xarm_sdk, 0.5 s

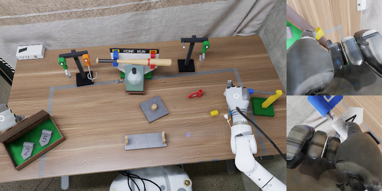R 560 -398 149, 57 -48 -67, -69 16 -70, 20, tips -47 -145 238, -45 -173 238, -21 -138 141, 0 -139 138, 20 -145 131. L 502 552 209, 47 38 -80, 63 -77 1, 35, tips -53 139 236, -52 184 236, -21 140 139, 0 142 135, 20 148 127. Camera 115 69 1030, 47 -6 -88, -13 -99 0
right.set_servo_cartesian([559.9, -398.3, 148.8, -133.5, -13.8, -117.2])
right.set_gripper_position(181)
right.move_thumb(-47.5, -144.9, 237.7)
right.move_index(-45.0, -173.2, 237.7)
right.move_middle(-20.6, -137.7, 140.9)
right.move_ring(0.3, -139.1, 137.9)
right.move_little(20.0, -145.0, 130.7)
left.set_servo_cartesian([502.1, 552.3, 208.7, 179.3, -37.2, 39.8])
left.set_gripper_position(316)
left.move_thumb(-53.1, 139.1, 235.5)
left.move_index(-52.1, 184.4, 236.2)
left.move_middle(-20.5, 139.9, 139.5)
left.move_ring(0.3, 141.7, 135.5)
left.move_little(19.5, 147.8, 127.1)

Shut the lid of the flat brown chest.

right.set_servo_cartesian([555.4, -418.9, 150.2, -133.9, -13.5, -116.8])
right.set_gripper_position(0)
right.move_index(-44.9, -173.0, 237.7)
left.set_servo_cartesian([515.2, 558.6, 181.5, 179.7, -36.8, 39.6])
left.set_gripper_position(297)
left.move_middle(-20.6, 140.0, 139.4)
